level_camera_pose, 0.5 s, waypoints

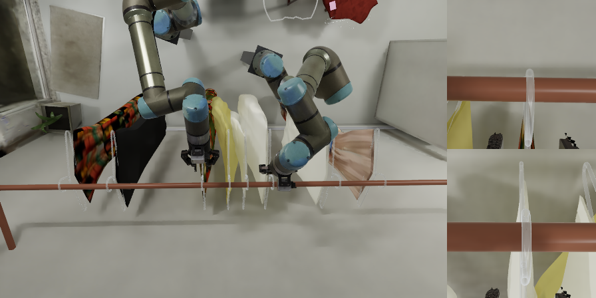R 214 919 -452, 0 82 -58, -100 0 0, 38. L -63 918 -432, 0 47 -88, -100 0 0, 38. Camera 2011, 2 93 -36, 100 -2 0
R553730137500582442400500500038 L484730142500547412400500500038

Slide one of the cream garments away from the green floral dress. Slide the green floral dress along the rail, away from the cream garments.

R554741127500574433400500500038 L484740127500547412400500500038
